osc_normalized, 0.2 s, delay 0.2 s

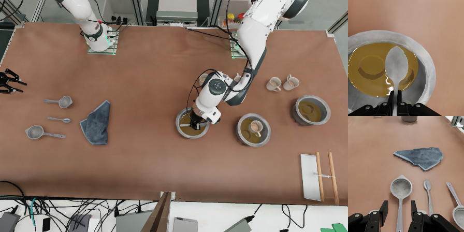R 448 -809 190, 11 76 -64, 99 -11 3, 41. L 610 116 113, 15 -17 -97, 98 14 13, 9. Camera 881 24 1037, -32 -1 -95, -3 100 0

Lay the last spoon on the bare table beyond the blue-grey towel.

[0.000, 0.000, 0.000, 0.000, 0.000, 0.000, 0.06, 0.000, 0.001, -0.006, 0.006, 0.000, -0.003, 1.00]
